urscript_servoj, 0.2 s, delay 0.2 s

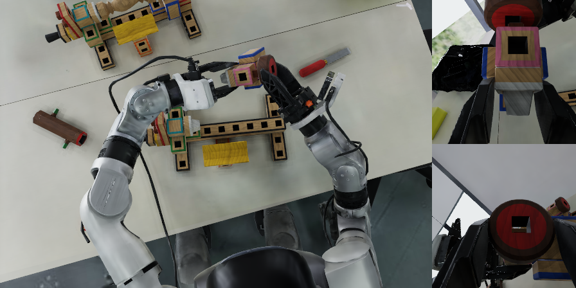R joints -19 -24 -11 -28 88 30 -10, 350 -110 240, 87 45 21, 45 -52 -73, 51. L joints -92 38 -102 42 -77 -39 -43, 368 -54 202, 15 -97 -17, -87 -4 -49, 31. Camera 146 32 834, 16 -4 -99, -22 -98 0
servoj([-0.3400, -0.4266, -0.1967, -0.4831, 1.5378, 0.5262, -0.1811]) # right
rq_move(95) # right
servoj([-1.6068, 0.6650, -1.7782, 0.7297, -1.3449, -0.6819, -0.7494]) # left
rq_move(157) # left

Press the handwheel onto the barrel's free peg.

servoj([-0.3380, -0.4236, -0.1852, -0.4721, 1.5317, 0.5264, -0.1715]) # right
rq_move(224) # right
rq_move(255) # left
